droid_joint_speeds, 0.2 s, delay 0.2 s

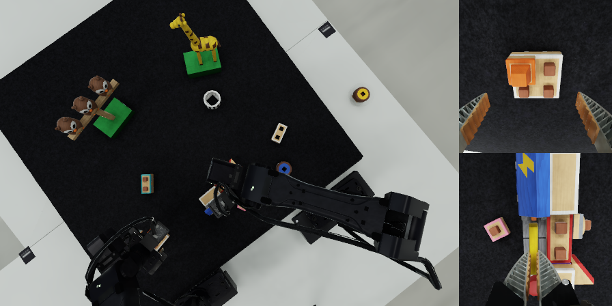R joints 41 98 69 -54 -14 -54, 228 -25 115, -6 27 -96, 100 8 -4, 7. L joints 6 84 51 -54 1 80, 238 288 77, 3 0 -100, -96 -27 -3, 83. Camera 294 -49 833, 5 -3 -100, -57 -82 0

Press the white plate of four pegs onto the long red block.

[0.00, 0.02, -0.05, 0.11, -0.01, 0.01, 1.00, 0.00, 0.14, -0.11, 0.24, 0.00, 0.00, 0.08]
